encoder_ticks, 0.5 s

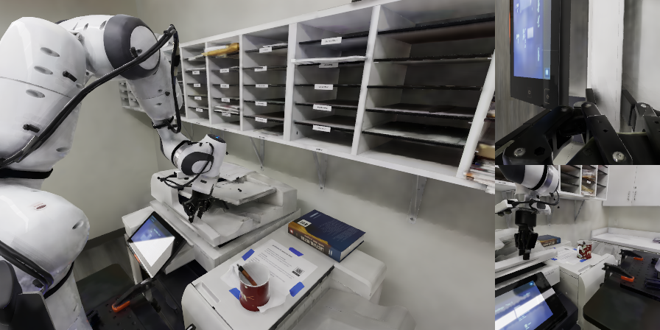R joints 20 26 2 -125 30 145 91, 482 247 104, -16 28 -95, 98 -8 -19, 31. Camera 11 -460 616, 70 63 -34, 67 -74 -1
2280,2342,2065,627,2387,3693,3087,31

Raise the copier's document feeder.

2274,2282,2030,736,2324,3469,3168,1
